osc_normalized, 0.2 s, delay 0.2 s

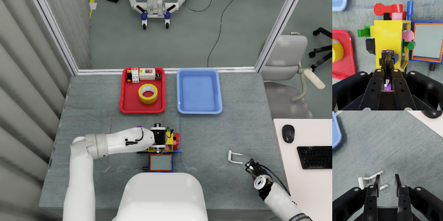R 377 -445 100, 73 -9 -68, -45 -81 -38, 30. L 455 13 205, 38 1 -93, -93 -2 -38, 8. Camera -14 -23 1292, 49 0 -87, 1 -100 0

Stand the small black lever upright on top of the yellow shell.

[-0.013, -0.013, -0.003, 0.000, -0.002, -0.007, 0.34, 0.001, 0.001, 0.002, 0.000, 0.004, 0.003, 0.49]
